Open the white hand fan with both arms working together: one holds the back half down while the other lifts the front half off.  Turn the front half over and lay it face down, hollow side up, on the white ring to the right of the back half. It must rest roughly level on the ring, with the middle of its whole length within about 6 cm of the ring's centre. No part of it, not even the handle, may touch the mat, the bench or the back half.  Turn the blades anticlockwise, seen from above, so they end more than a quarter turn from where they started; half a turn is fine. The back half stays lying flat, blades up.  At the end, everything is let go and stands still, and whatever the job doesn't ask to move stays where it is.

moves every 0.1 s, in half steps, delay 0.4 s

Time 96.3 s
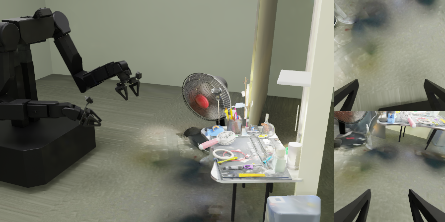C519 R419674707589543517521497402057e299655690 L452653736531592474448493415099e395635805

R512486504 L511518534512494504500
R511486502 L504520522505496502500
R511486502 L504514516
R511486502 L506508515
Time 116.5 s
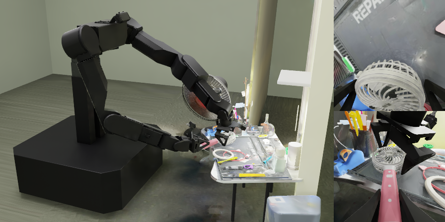C519 R552691677591513539540495409027e444648633 L577691687516595525455530416099e527602722

L498504507
L500502504
hold
L501498504
hold
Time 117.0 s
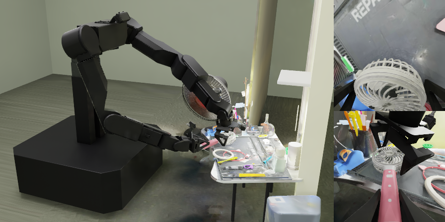C519 R552691677591513539540495409027e444648633 L576692687515596525454529416099e527602722

hold
L503498501
L503498501
L503496501
L503496501
hold
hold
L503498501
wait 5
L503498501498500501461
L502498499498500501461
L499498496498500501469
L499498496498500501469
L497498497498500501469
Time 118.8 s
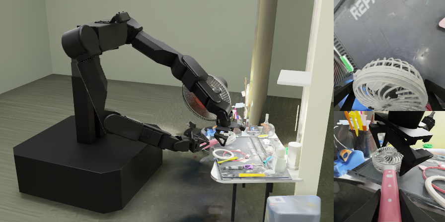C519 R552691677591513539540495409027e444648633 L577692688515595526454530416092e527602723

L497498497
L499498496
R499496498496500501490 L499498496
R497492499495502504490 L499498496
R497484499493502503490 L498498494
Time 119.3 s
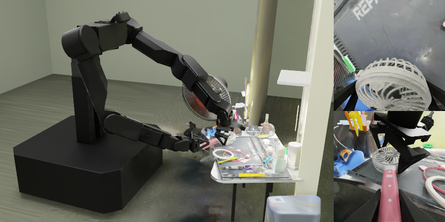C519 R552691677591513539540495409027e444648633 L577692688515595525454530416091e528602723

R497478497492502501490 L498498494
R499472498490502502490
R500470500490502502490
R499470498489500500490
